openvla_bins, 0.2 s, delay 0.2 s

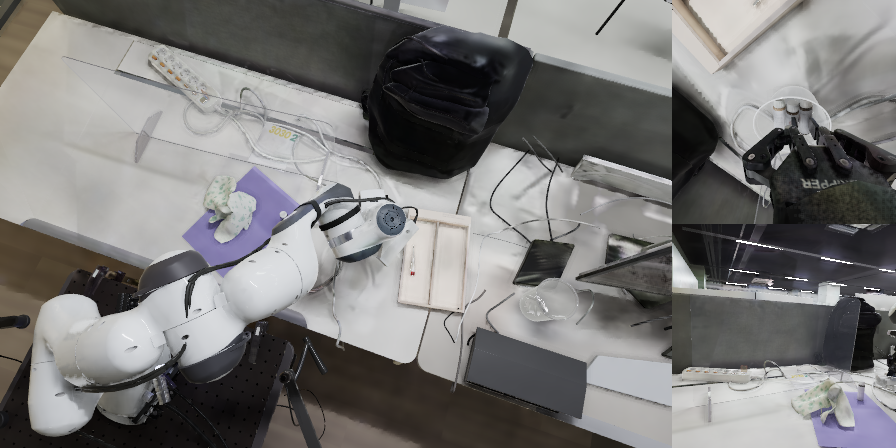R 70 12 1237, -14 7 99, -65 75 -14, 27. Camera 1243, 0 -30 -95

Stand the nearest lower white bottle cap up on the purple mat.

128 128 128 128 128 128 79
